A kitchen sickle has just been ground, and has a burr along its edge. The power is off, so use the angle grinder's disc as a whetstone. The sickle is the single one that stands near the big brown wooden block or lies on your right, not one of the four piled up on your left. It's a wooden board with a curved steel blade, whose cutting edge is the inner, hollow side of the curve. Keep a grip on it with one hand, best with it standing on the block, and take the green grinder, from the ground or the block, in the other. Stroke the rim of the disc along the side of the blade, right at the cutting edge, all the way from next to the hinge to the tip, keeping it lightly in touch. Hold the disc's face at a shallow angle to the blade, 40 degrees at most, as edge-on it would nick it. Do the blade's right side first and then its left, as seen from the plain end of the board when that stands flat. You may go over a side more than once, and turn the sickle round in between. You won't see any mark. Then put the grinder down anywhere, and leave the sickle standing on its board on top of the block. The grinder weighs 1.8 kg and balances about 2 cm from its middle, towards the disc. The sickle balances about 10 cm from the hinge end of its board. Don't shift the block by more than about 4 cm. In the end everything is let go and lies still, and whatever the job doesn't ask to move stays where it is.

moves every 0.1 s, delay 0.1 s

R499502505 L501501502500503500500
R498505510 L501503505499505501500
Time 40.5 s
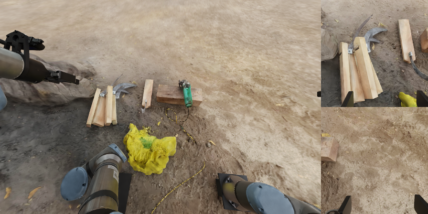C560 R663589312501589546600502494088 L398587333504588547600500491088

R495512524501499499500 L503507512498512502500
R492518537 L504511519497519503500
R484529556502499497500 L507518530495529504500
R477537571503498497500 L509524539494537505500
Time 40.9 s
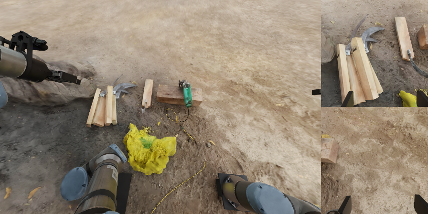C560 R661592318502588547600501494088 L399589336508589545598501480088

R468545583504498496500 L512531547493544505500
R460551591504498496500 L515537553493549505500
R451555592505498497500 L518542556493552505500
R445558592505498497500 L520546558493553504500
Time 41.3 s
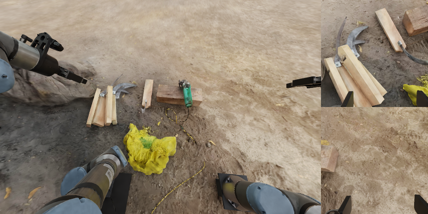C560 R652604341504587550600498496088 L402598349520592533581503441088

R438560588506498497500 L522550558493553503500
R433561585506498497500 L524552558494553503500
R427562580507498498500 L526555557494552502500
R422563575507498498500 L528557556494552502500
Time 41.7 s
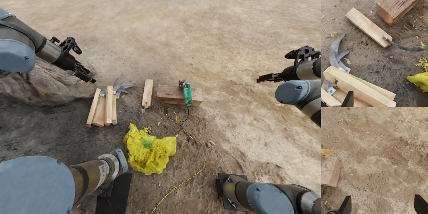C560 R639617360505584554600496497088 L407608361528594519553501415088

R418564569507498499500 L530560555494551501500
R414564564508498499500 L532562553494550501500
R410565557508498499500 L534564551495549500500
R407566552508498500500 L535566549495549500500
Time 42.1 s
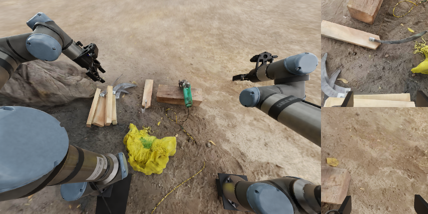C560 R620632377505581559600495499088 L414622374531595501513497401088

R404566545508498500500 L537568547495548499500
R402567539509497501500 L538569545495548499500
R400567532509497502500 L540571542494547498500
R399567526509497502500 L541572540494547497500
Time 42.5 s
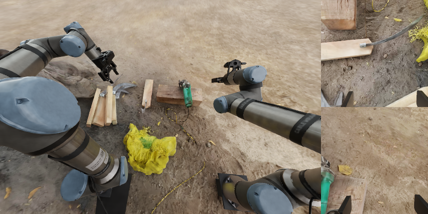C560 R594650389503576565600495501088 L423641387528594483469492405088

R400566518509498503500 L543574537494546497500
R402565512509498503500 L544575535494546497500
R413558506509498503500 L545577532494546496500
R423552501508498503500 L545578529494545496500
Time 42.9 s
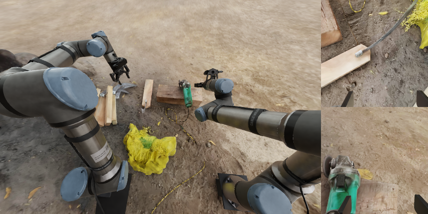C560 R573663393500571570600497502088 L432656395522593470439490422088

R441540499506498503500 L546579526493545495500
R456530497504499502500 L547580523493544495500
R472519498503499502500 L547581519493544495500
R483511499 L547582517493544495500
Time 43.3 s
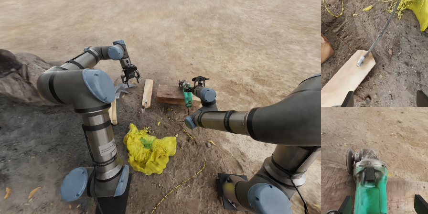C560 R559673392498568573600499503088 L443675401512590459414489450088

R491505500 L546580513493542494500
R495502500 L545579510492541494500
R497501500 L539570507493536495500
L535562504493531495500
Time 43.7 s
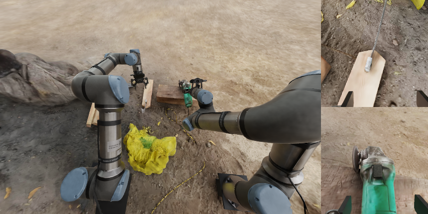C560 R557674392497567574600500504088 L455696404499587451401492487088

L526548502495524496500
L520536501496518497500
L513523500498511498500
L508514500499507499500
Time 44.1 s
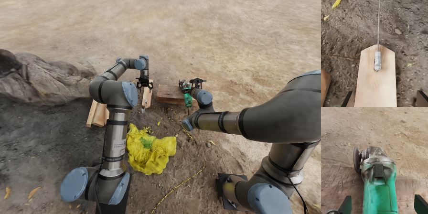C560 R557674392497567574600500504088 L460705405493585448400494503088

L504507500499503500500
L502504500
L501502500
hold
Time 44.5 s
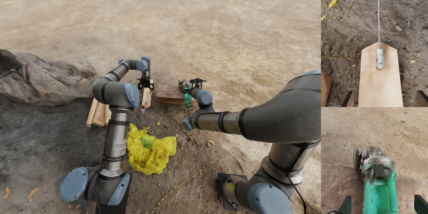C560 R557674392497567574600500504088 L461707405492585448400494505088

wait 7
R500502501 L500502499
R500504502 L500505499
R500512505500501499500 L500512498
R499519508500501498500 L499519497
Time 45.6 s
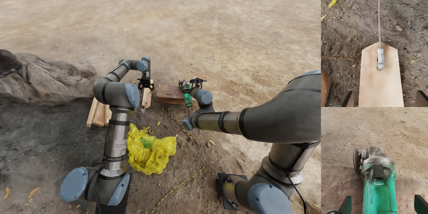C560 R557675393497567574600500504088 L461708405492585448400494505088

R499527511500501497500 L499527496
R499533513500501497500 L499533495
R499534512 L499534495501501499500
R500534512 L499534495
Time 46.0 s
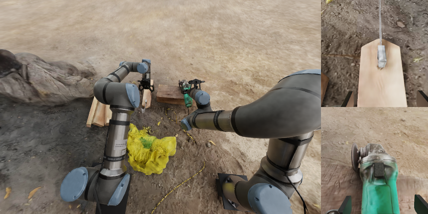C560 R556680395499567574600498503088 L461714404492585448400494505088

R501533511 L499532495
R501531510 L499530495
R501530509 L499525496
R500529508 L500520497
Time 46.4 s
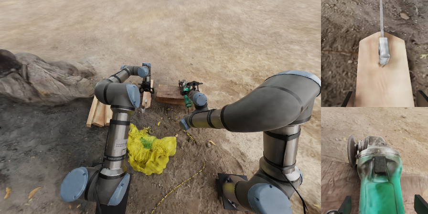C560 R557688398500567574600497503088 L461721403492586449400495506088

R500525507 L500514498
R500521506 L500509499
R500515504 L500505499499500500460
R500510502 L500502499499500500460
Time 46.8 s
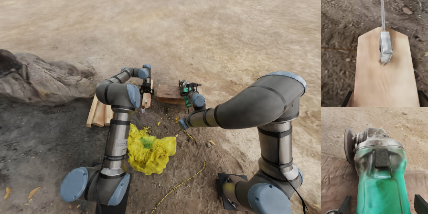C560 R557693400500567574600497503088 L461724402492585449400495506088

R500506501500500500460 L500501499499500500460
R500503500500500500460
R500502500500500500460 L500500500500500500460
L500500500500500500460
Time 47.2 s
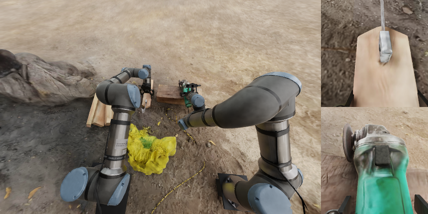C560 R557694400500567574600497503073 L461724402492585448400495506081

R500500500500500500460 L500500500500500500460
R501500499499500499460 L500500500500500500460
R501500499499500499460
R501501499499500499460
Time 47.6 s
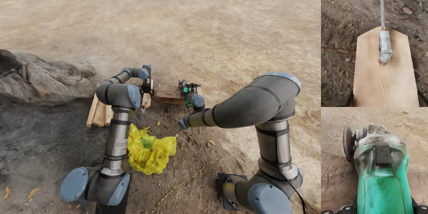C560 R556694400499567575600498503063 L461724402492585448400495506081

R501501499
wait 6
R501496499 L500496500
R502491499 L500491499
R503478498 L500479498500499500490
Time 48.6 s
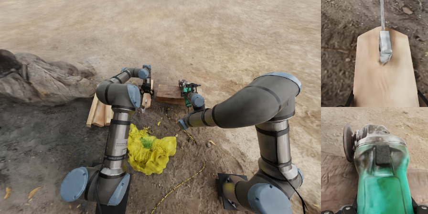C560 R556694400500567574600497503063 L461724402492585448400495506081

R504464498500501500490 L500466497
R504450494500504504490 L500450498501497500490
R503440490500508507490 L499439497501497500490
R504445478499515513490 L499431497501496500490
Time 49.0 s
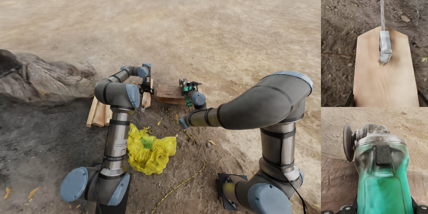C560 R557687399500568573600498501063 L461716401493585448400495505081

R503452468498522518490 L499426496501496500490
R503463456496530524490 L504427497500491500490
R502471447495536528490 L509429499500487500490
R502476440495540532490 L519440502501478499490
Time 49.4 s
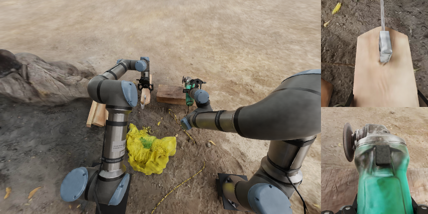C560 R558677389504571570596516478063 L462698400497585447400495498081

R502479436494543534490 L527450507501470499490
R502481434494544535490 L537461511502461499490
R502482433494545535490 L544470514501454498490
R502482433494545535490 L553476515501451498490
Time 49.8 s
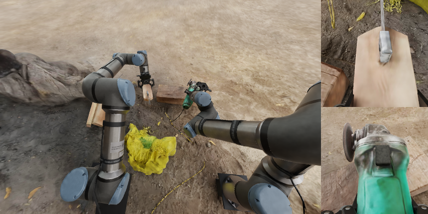C560 R558673373507577563574538445063 L470688402513585450405496469081

R502482433494545535490 L559481514501449498490
R500482434493545536490 L568485511501452498490
R499481436493546536490 L575488509501455498490
R494479442493547537490 L585492503501462498490
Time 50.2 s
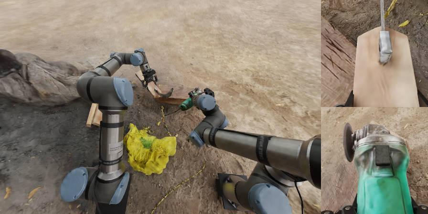C560 R558670359507582557540550423063 L483686405531586458422497437081

R490477447493549537490 L591496499501468498490
R482473460493550536490 L597500493501476499490
R475469471492551536490 L601503488501483499490
R468466489492547533490 L604506484501489499490
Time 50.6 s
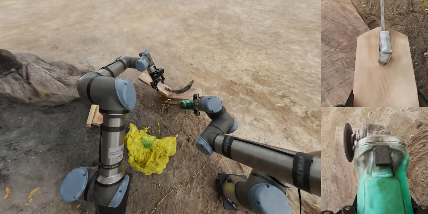C560 R556665347503587549491549413063 L505686404541585468441498419081

R461463504493544530490 L605509481501494499490
R461465515494536524490 L601512481500497499490
R463468522495530519490 L597511482
R471474521497521513490 L584510484
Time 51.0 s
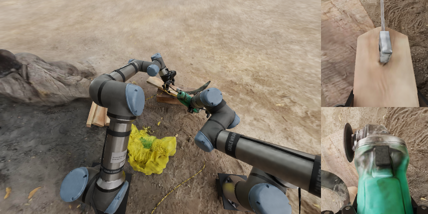C560 R547658348498590544451537421063 L529688399543585470445498417081

R478481519498515509490 L573508486
R486486513499509505490 L556506489
R491490509500505503490 L541503492
R495493505500503502490 L527501496
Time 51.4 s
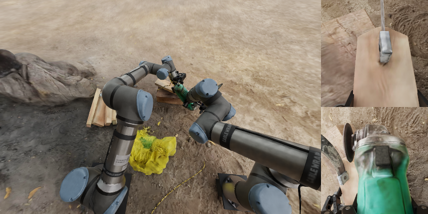C560 R542654352498591542440532427063 L546691396543585470445498417081

R498495503 L516500498
R499496502 L509499500
R499496501 L505498501
R500496501 L503498501
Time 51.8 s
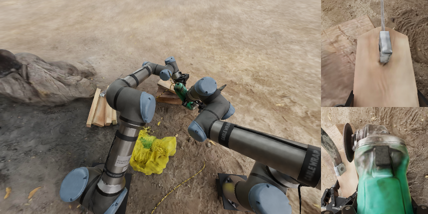C560 R541654353497591542439531428063 L549691395543585470445498417081

R500497500 L502498501
R500497500 L501498501
R500498500 L501498501
hold
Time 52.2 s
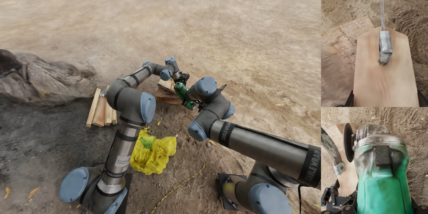C560 R541653353497591542438531428063 L550691395543585470445499416081

hold
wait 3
R501502503 L500501500
R501503505501500501490 L500503500
R503505513502500502490 L501507501
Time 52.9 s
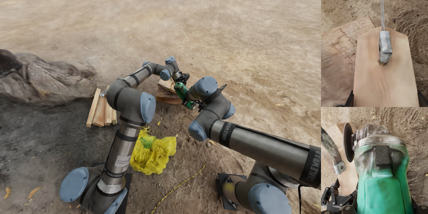C560 R541653353497591542438532428063 L550691396543585470445499416081

R505508521502500504490 L501511502499500499490
R508512530503500506490 L502514502
R510515538504500507490 L502516502498500499490
R510514540505500508490 L501514502
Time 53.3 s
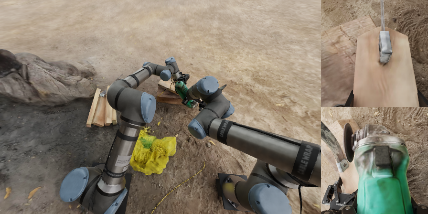C560 R543655360493589545437531429063 L550693396544585470445499417081

R510514540505500508490 L500512502
R508511533504500507490 L499509501
R506509526503500505490 L499506500
R504506517502499503490 L499504500
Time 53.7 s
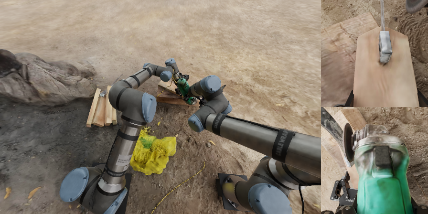C560 R545658368488587548435530430063 L551695396544584469445498417081

R502504510 L499503500
R501503505 L499503500
R500502503 L499502500
hold
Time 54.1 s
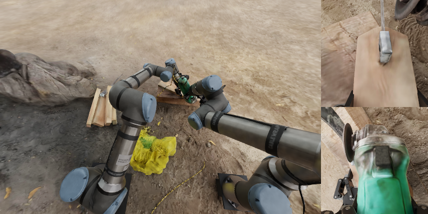C560 R546658370487586549435530430063 L551696396544584469445498416081

hold
hold
hold
hold
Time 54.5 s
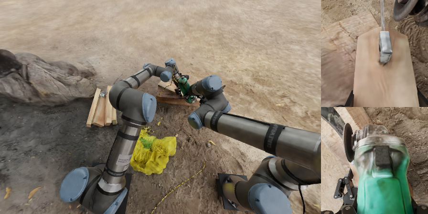C560 R546659370487586549435530430063 L550696396544584469445498416081

hold
R500500503
R500500507
R501500510
R501501513499501500490
R501501512
R501501511
